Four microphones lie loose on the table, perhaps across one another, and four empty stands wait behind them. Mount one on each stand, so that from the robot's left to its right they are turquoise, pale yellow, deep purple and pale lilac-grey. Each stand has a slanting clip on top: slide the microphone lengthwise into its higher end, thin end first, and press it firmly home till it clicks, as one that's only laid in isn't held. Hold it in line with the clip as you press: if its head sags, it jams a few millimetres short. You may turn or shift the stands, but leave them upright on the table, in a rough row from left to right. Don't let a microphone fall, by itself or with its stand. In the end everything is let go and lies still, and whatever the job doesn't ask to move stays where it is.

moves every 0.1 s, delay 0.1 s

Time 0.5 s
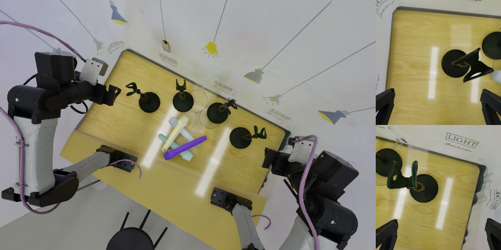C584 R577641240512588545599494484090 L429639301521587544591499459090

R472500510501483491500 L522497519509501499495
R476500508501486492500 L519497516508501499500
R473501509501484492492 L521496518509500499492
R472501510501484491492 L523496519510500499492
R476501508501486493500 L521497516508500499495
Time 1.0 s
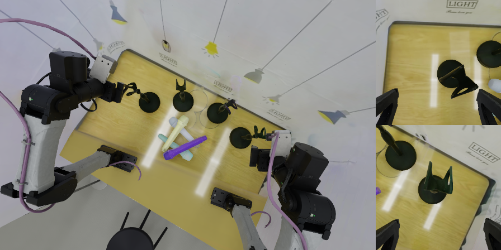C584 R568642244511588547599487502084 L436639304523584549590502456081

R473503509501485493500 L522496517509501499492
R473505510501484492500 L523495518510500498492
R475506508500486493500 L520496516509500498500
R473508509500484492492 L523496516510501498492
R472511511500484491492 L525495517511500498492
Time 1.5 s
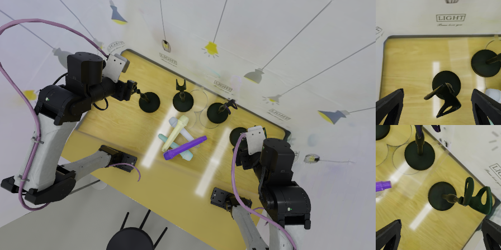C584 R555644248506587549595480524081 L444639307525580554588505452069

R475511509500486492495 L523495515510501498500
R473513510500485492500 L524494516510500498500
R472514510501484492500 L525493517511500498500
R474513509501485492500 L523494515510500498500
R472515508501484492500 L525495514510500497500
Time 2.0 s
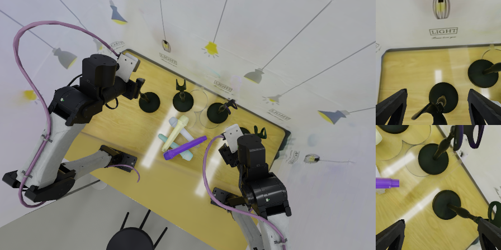C584 R543649250503587549586472544074 L453638309528575560586509449064

R470516507502483491500 L525494515511500497500
R473514506502485493500 L523494514510500497500
R471516504502484492500 L526494514511500497500
R470516504503484492500 L527493514512500497500
R473515502503485493500 L525493513511500497500
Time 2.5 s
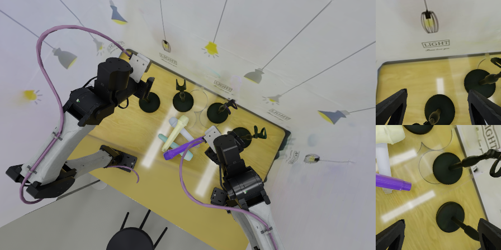C584 R530656251500586550570464562074 L463638311531569566584513447064

R471516500503484492500 L526493513511500496500
R470517499504483492500 L527492514512500496500
R473515499504485493500 L524493512511500496500
R472517497504484493500 L527492511511500496500
R470517495505483492500 L528492511512500496500
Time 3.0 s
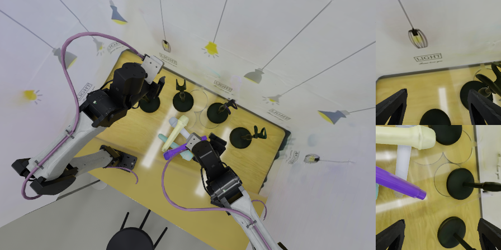C584 R518663250495585552552458574074 L472639313534563570582517445064

R473514495505485493500 L525492510511500496500
R472516492505484493500 L526493510511500496500
R472516491506484493500 L527492511512500496500
R475515492505486494500 L525491510511500496500
R474515489506484494500 L527492508512500497500
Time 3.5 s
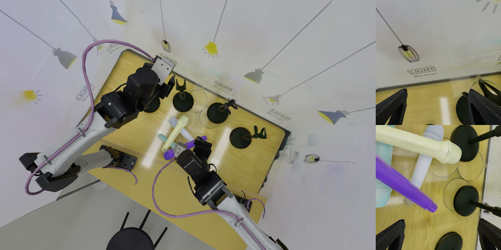C584 R507669245490584554532452582074 L481638314537556574581520445064

R473516488507483494500 L527492508513500497500
R477514489506485494500 L524492507512500497500
R474514487506484494500 L525493507512500497500
R473514487507483494500 L527491508512500496500
R477514487506485495500 L524491507511500496500
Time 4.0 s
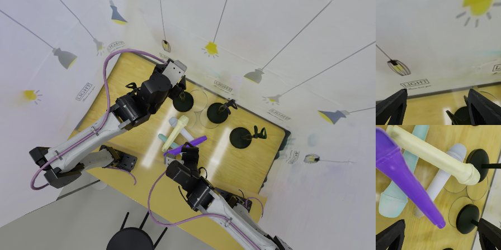C584 R497676239484582555511446583074 L490639314539548578580524445064

R477515485506485495500 L525492506511500496500
R479513486507486495500 L523491506512500496500
R478513485507486495500 L523491505511500496500
R485510491505490496500 L517493504509500497500
R489507494505492497500 L514493504508500497500
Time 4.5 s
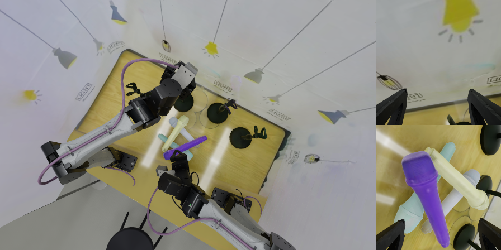C584 R488682232477580556490441580074 L499638314542540581579527445064

R490506495505493497500 L512492504508499497500
R490507492504492497500 L513493503507500497500
R491508493503493497500 L513496503506500498500
R493507495503495497500 L511496503506500498500
R494506495503495497500 L510495503506499497500
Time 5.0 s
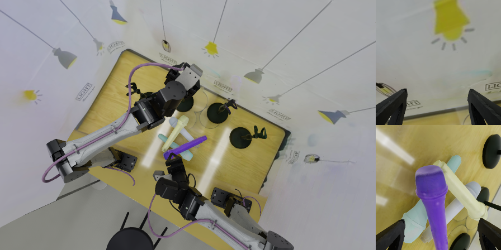C584 R484684229473578556481439576074 L503638315543536583579530446064

R494506495503495497500 L510494502506499497500
R495506495503495497500 L510495502505500497500
R496506496502496498500 L509496502505500498500
R498505497502498498500 L507496503504499498500
R499504499 L505496502504499498500
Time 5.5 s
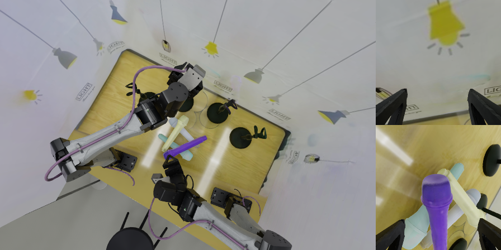C584 R481685227472578556476437574074 L505638315544533584579530447064

R500503499 L505496502503499498500
R501503500 L504495502503499498500
R501503500 L504496502503500498500
R501503500 L504496502503500498500
R501503499 L502497501
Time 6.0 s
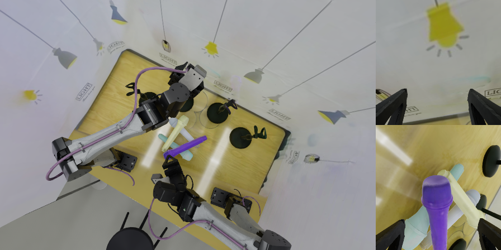C584 R481686227472577557475437573074 L506637315544531584579531448064

R501502499
hold
L500503500
L500502500
hold
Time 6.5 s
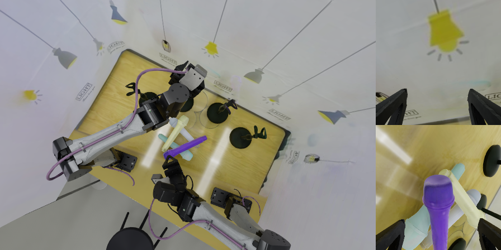C584 R481686227472577557475437573074 L507636315544529585580531448064

hold
R498512508
R496521515501500499500
R495524516
R493519517
R490511516501500504500
R489508515501499505500
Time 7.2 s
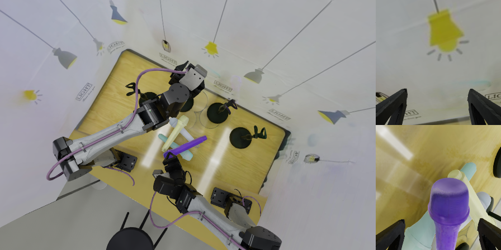C584 R481695230476578558472437573074 L507636315544529585580531448064

R491508513500499504500
R492508510500499503500
R493506508499499503500
R494505507499499503500
R495505507
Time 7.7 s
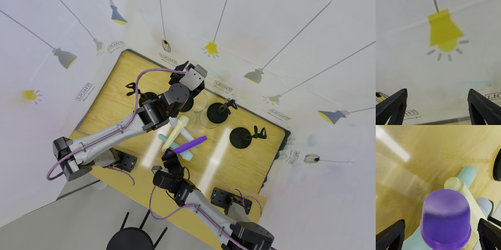C584 R479699234474577559473436572074 L507636315544529585580531448064

R495506507
R496507506
R497504505
R497501504
R498500502
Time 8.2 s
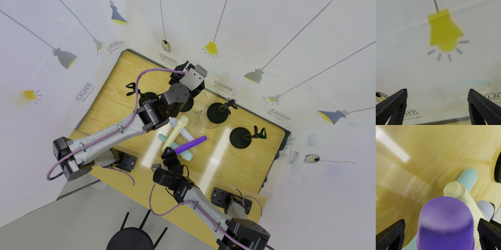C584 R478701236474576559473436571074 L507636315544529585580531448064

R498500502
R499500502
R499501502
hold
hold
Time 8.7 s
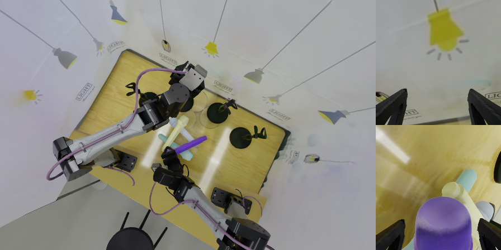C584 R477701236473577558474436572074 L506637315544529585580531448064

hold
hold
hold
hold
R500499500500501500460
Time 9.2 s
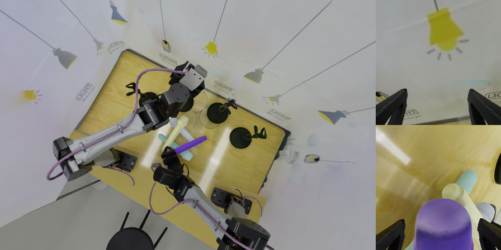C584 R477701236472577558474436572074 L506637315544529585580531448064

R500499500500501500460
R500499500500500500460
R500499500500500500460
R500499500500500500460
R500499500500500500460
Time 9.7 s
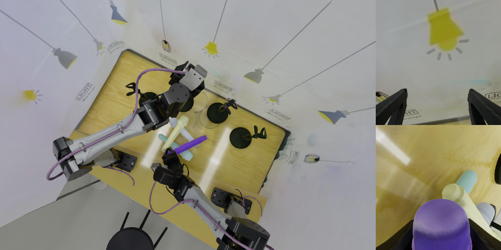C584 R477701236472577558474436572049 L506637315544529585580531448064

R500491500 L501500498501501499500
R500482500 L503500496501503498500
R500467500 L504500493502505496500
R498452501 L506496492503506494500
R497453502502500503490 L506490492504505493500
R501452502502502503490 L506482491506506491500
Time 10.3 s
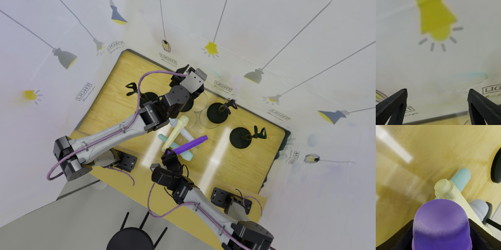C584 R477694236473578557473437573049 L507642314546532583578531445064

R507456500 L507479490507507490500
R509459500501503500490 L505478490507507490500
R511453503502505502490 L505475489507507489500
R514451505503507503490 L504471488507507489500
R517449507503509503490 L504470488507507488500
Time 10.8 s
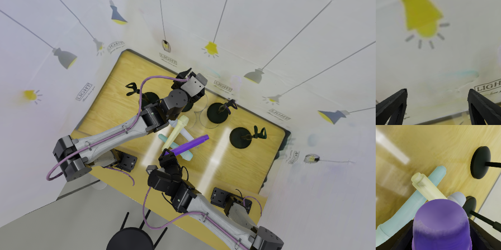C584 R477680237472577558475436573049 L509645312552528580575530441064

R520447507504510503490 L504472487507507488500
R522446507505511503490 L504474487507506489500
R524448507505511503490 L504475487507506489500
R526448507505512504490 L504474487507506489500
R528449507505512504490 L503473488507506489500
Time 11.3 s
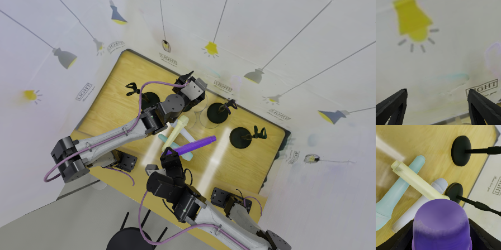C584 R482662239475574562485434573049 L511644309559523578573527437064

R528449507505512504490 L502473487507506489500
R528449507506513505490 L502473486507507488500
R529449507506513505490 L502475485507507488500
R530450506506513505490 L503475486507506489500
R531449507507513505490 L503475484507506489500
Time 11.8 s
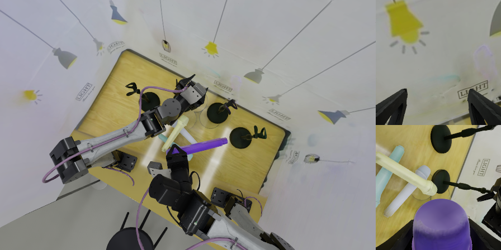C584 R489646242480571568497431572049 L512645305564518574570525433064

R532449507508514506490 L503475483507506489500
R532450507508513506490 L502477483507506489500
R532451510508514507490 L502480482506505488500
R532451512509515508490 L503481480506505488500
R530452513509515508490 L504483479506504488500
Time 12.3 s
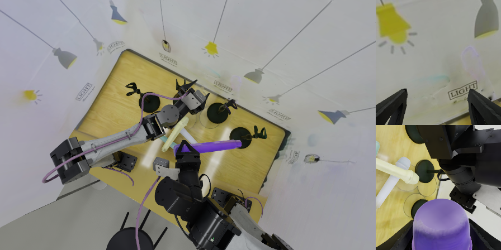C584 R499628246486565575514426566049 L514647300570512570567524430064

R524456520509516508490 L506489479504503488500
R519460528510516508490 L507496480503502488500
R513469530509515507490 L508502484502501489500
R507477535508515507490 L508511487500499491500
R502477539509515509490 L508515489499497491500
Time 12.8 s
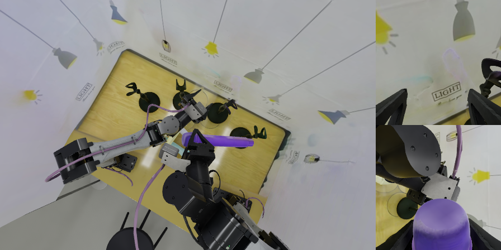C584 R505616255493558581530423557049 L518650292574506567564521427064

R500475542511515510490 L508515489498496490500
R499478545512515510490 L508515489498496490500
R499480546512514511490 L507515489498495490500
R498480547513514511490 L505513490498495490500
R498482547513514511490 L505513490497495489500
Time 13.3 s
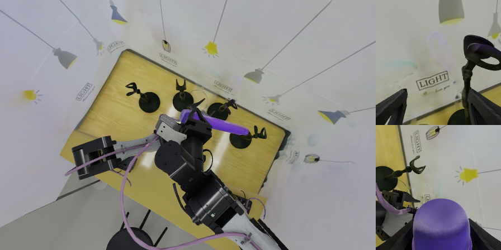C584 R504614271503553585544423546049 L523662286573506568566518427064

R497483547514514511490 L505514491497495489500
R497484547514514511490 L505514491497494490500
R499486547515514512490 L506515490497494490500
R499487546515513512490 L506513490497494490500
R501487542514512511490 L507509492498495489500
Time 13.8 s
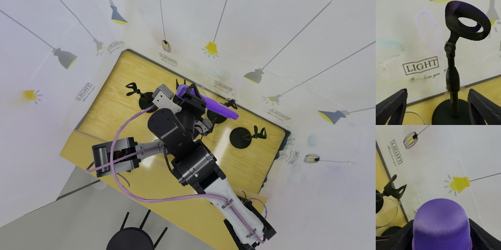C584 R501616291512545589557424531049 L526676280570507571570513430064

R501484533513510510490 L506500496498495489500
R501484527513509509490 L505495497499496489500
R502484522512508508490 L505493497499496489500
R503484520511508507490 L505495497499497490500
R503485519510507507490 L505497497499497491500
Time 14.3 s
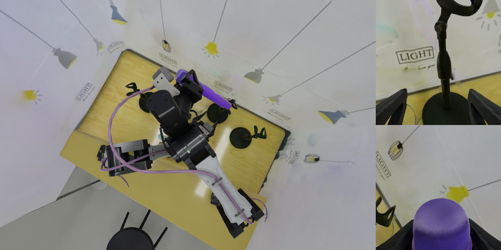C584 R500617301515540591564426521049 L528680278568506573572509432064

R504487516509507506490 L504496498499497492500
R503488513509506505490 L504494498499498492500
R503487512509506505490 L504494498499498492500
R503487512508505505490 L503494498499498493500
R503488513508506505490 L504496498499498493500
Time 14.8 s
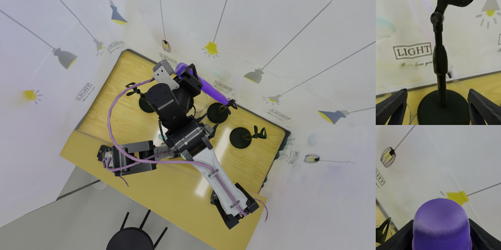C584 R500618306518536591567427516049 L529683276567505574574507433063

R503488511507505505490 L503495498499498494500
R503488507507504504490 L503493499499499494500
R503487504506504503490 L502492500500499494500
R504486503506504503490 L502491501500499494500
R504487503506503503490 L502491501500499494500
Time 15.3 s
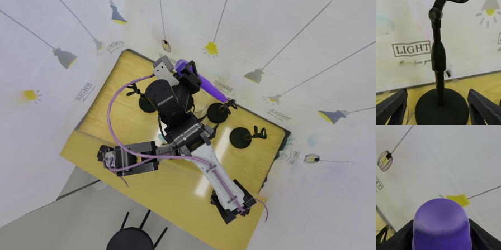C584 R500618308519535592568428513049 L529684276567504574574505433063

R504488502505503503490 L502492501500499495500
R503490502505503502490 L502493500500499496500
R503493501503502502490 L501496500
R502494501502501501490
R501497500
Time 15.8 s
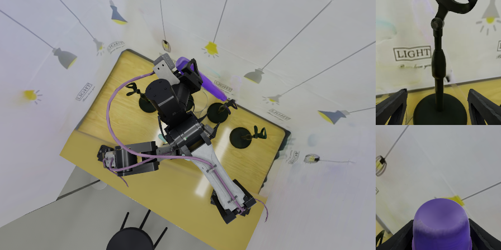C584 R501616309521532593570429509049 L530681276566501575575502434063

R500497500
hold
hold
R499502500
R499504500
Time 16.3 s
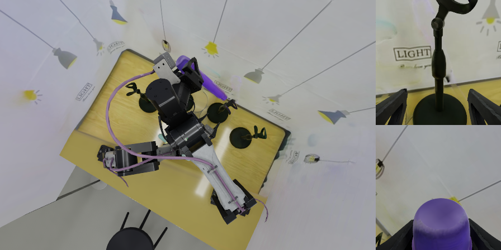C584 R501614309521530593571430507049 L530682276566501575575502434063

R499504500
R499504500
R499504500
R499504500
R499504500 L510501512
R499504500 L517502522500500499500
R499503500 L519503525
R499503500 L515508527
R499503500 L512509523499500503500
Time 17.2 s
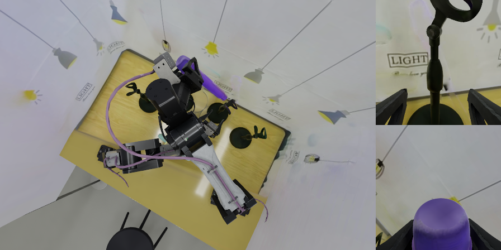C584 R501614309521531593571430507049 L535680281565498576576499435063

R499502500 L513509518499501504500
L511508516499501504500
L508508514499501504500
L506508513499501504500
L505509512499501504500
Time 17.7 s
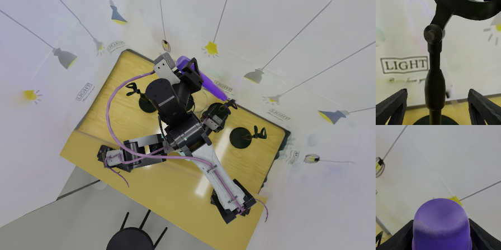C584 R501615309521531593570429508049 L539681286565498576576499435063

L505508512499501503500
L505508512499501503500
L505507512
L503507510
L501507508
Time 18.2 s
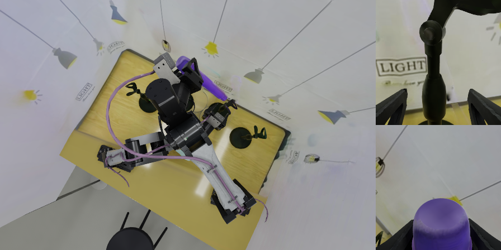C584 R501615309521531593570429508049 L542681289565499576576500435063

L500507506
L499507506
L499506506
L499506506
L499505506
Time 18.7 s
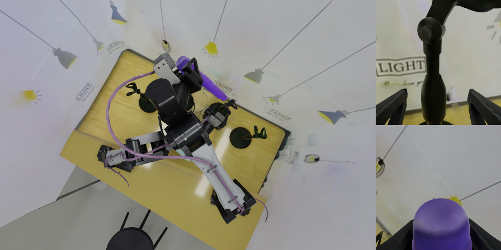C584 R501615309521531593570429508049 L542682289566500575575500434063

L500503503
L500501501
hold
hold
hold
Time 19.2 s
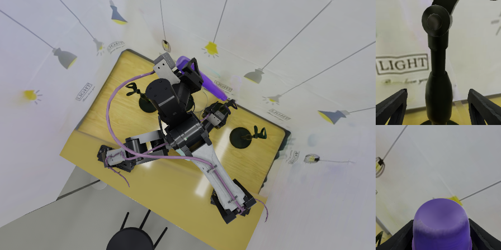C584 R501615309521531593570429508049 L542683290566501575575501434063

L500499500500500499460
L500499500500500499460
L500499500500500499460
L500499500501499500476
L499499500501499500477
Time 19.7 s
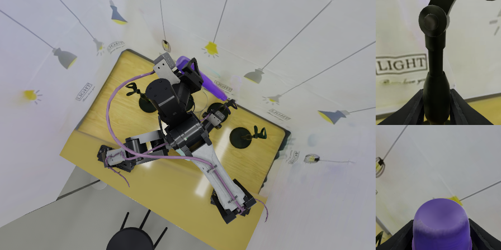C584 R501615309521531593570429508049 L542683290567501575575501433025

L499499500501499500477
hold
L499499500500496500490
L499500499500493500490
L498500500500487500490
L497501501500482500490
L496501500500478501490
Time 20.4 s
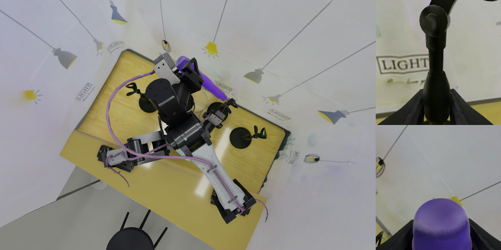C584 R501615309521531593570429508049 L542683291559500581581500441024

L495502500499477501490
R502501499501501501490 L494502499499477502490
R503502499 L494502499499477502490
R505504498 L493503499499480502490
R508498496503501503490 L492503499499483502490
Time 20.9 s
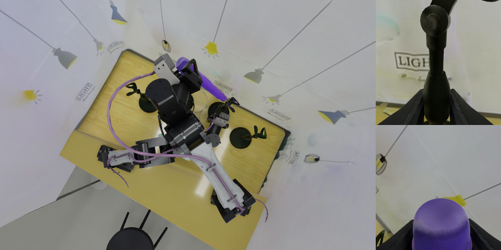C584 R501618309521533592569429510049 L542683292538500593593500462024

R511490494505501504490 L491503499499486503490
R514480491506501505490 L492503499499487503490
R515472491508501506490 L493503498499489503490
R513469491508501506490 L494503498499492503490
R511471493508501505490 L494503498499494503490
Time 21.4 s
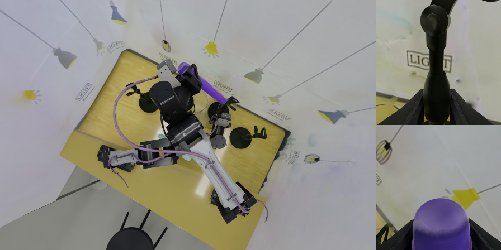C584 R502625309522535591568428512049 L542683292524500597597500476024

R508475494507501504490 L495503497499496503490
R508478494505500504490 L496503497499497503490
R508479494505500503490 L497503497499497503490
R508478494505501503490 L497503497499498503490
R508479494505501503490 L498503498500498503490
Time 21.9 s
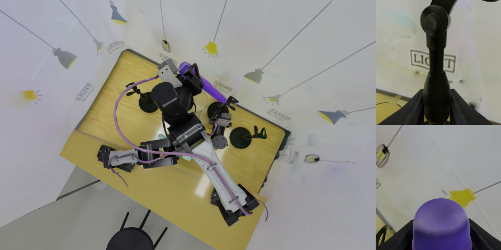C584 R503623309521534592570429510049 L541683292521501598598500479024

R505484496504501502490 L498503498
R503493498 L499503498
R501502501 L499503499
R500507502 L500503499
R500507502 L500503500
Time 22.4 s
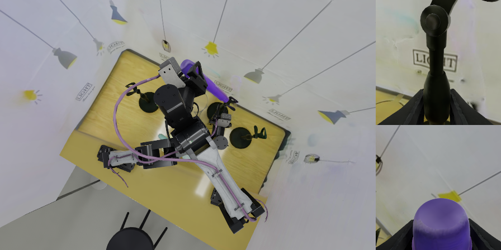C584 R504616307520529593572431506049 L540683292519501598598500481024

R500506502 L500503500
R500506502 L500503500
R500506501 L500503499
R500506501 L500502500
R499506501 L500502500
R499505501 L500503500
R499504501 L500502500
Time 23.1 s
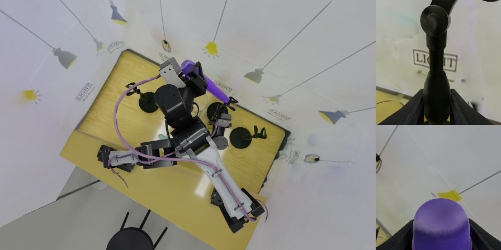C584 R504617307521530593572430506049 L540683291519501598598500481024

R499504502 L500503500
R501505502 L500502500
R504506502 L500502500
R507509500 L500502500
R510508498 L500502500
R509501495502498502490 L500502500
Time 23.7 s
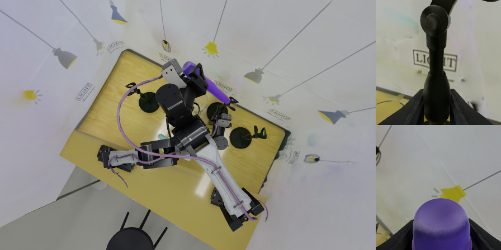C584 R506625308523533591569428509049 L540683291519501598598501481024

R509488492505498504490 L500502500
R511488491504499505490 L500503501
R512493493503499503490 L500502501
R513497493 L499502501
R514501494 L499502501
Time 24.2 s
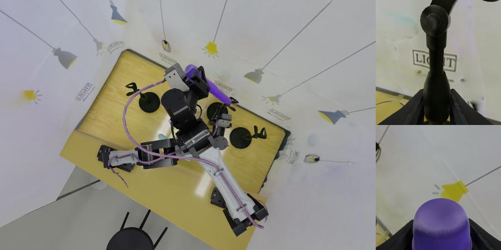C584 R507623307521529593570429507049 L541683291519501598598501481024

R515505495 L499503501
R517509496 L499502501
R518512497497501500490 L499502501
R520515497496502500490 L499502500
R521519498495502499490 L499502500
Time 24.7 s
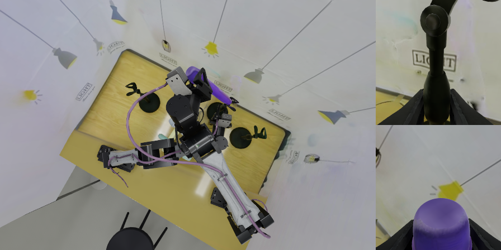C584 R508621305518525595572431505049 L541683291520501598598502480024

R523522498494503498490 L499502500
R524526498493503497490 L499502500
R525530498492503496490 L499502500
R525532497491503497490 L500502500
R513515494497500500490
